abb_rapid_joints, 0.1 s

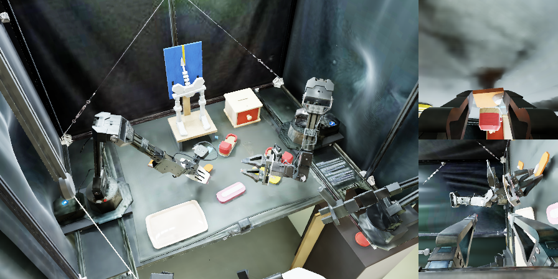R joints 52 23 26 89 -90 49, -163 -64 182, 60 80 0, 0 0 -100, 54. L joints -18 12 38 -107 -31 68, -24 54 27, 32 -56 -76, 86 50 -1, 34. Camera -826 349 1153, 63 -26 -73, -38 -92 0
T_ROB_R: MoveAbsJ [51.9,22.9,25.9,89.1,-89.9,49.3], vmax, fine, tool0;
T_ROB_R: g_MoveTo 53.8;
T_ROB_L: MoveAbsJ [-17.7,12.5,37.9,-107.0,-30.8,68.3], vmax, fine, tool0;
T_ROB_L: g_MoveTo 34.3;

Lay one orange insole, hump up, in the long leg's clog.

T_ROB_R: g_MoveTo 54.3;
T_ROB_L: MoveAbsJ [-17.0,14.4,37.4,-105.8,-30.2,67.5], vmax, fine, tool0;
T_ROB_L: g_MoveTo 22.1;
